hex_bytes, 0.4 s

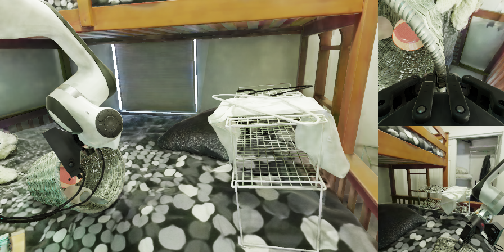R -404 275 759, -63 37 69, -42 -90 10, 13. Camera 551, -1 30 95, 100 5 0

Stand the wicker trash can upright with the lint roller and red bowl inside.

800800800800800800FED
